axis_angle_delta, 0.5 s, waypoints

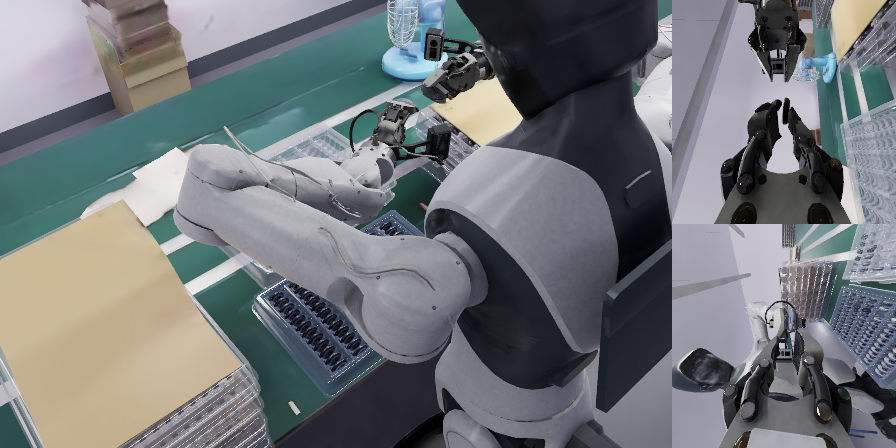R 421 -211 378, 12 99 -7, 3 -7 -100, 19. L 414 -140 365, 48 -88 3, -2 -5 -100, 8. Camera -251 548 1061, 53 -41 -74, -61 -79 0

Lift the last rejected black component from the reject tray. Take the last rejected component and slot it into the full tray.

right position: 1.9 -3.7 -2.1; rotation: -0.87 -0.49 0.00 25.8; gripper: 7.3
left position: -1.7 4.7 -9.0; rotation: 0.46 0.78 0.43 34.8; gripper: 0.0
